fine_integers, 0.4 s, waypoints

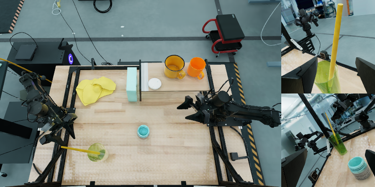R -33 -219 221, -29 95 10, 78 30 -56, 80. L -172 308 256, -72 -67 -18, -61 74 -27, 53. Camera -291 -17 1012, 42 1 -91, 0 -100 -1
-3342,-21886,22080,-12017,-8908,-5522,7980,-17209,30784,25563,4177,-17608,7374,5277

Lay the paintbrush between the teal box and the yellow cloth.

-3342,-21888,22096,-12014,-8907,-5522,7980,-19410,28750,25297,4022,-17440,7486,4105
